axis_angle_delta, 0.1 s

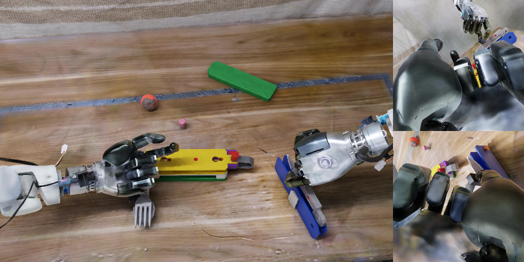R 442 -237 95, 47 13 -87, 18 -98 -5, 9, tips -5 -150 240, -7 -166 240, 5 -144 145, 30 -140 147, 46 -147 132. L 498 28 176, -7 -81 58, -4 -58 -82, 22, tips -45 148 232, -43 180 230, -22 150 141, 1 149 140, 15 160 128. Camera 29 42 881, 57 -9 -82, -15 -99 0

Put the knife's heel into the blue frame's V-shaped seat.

right position: -0.1 0.0 -0.5; rotation: -0.23 0.97 0.13 0.2; gripper: 0.0; thumb: 0.0 0.0 0.0; little: 0.0 0.0 0.0
left position: 0.0 0.0 0.0; rotation: 0.86 0.46 -0.21 0.1; gripper: 2.4; thumb: 0.0 0.1 0.0; index: 0.0 -0.1 0.0
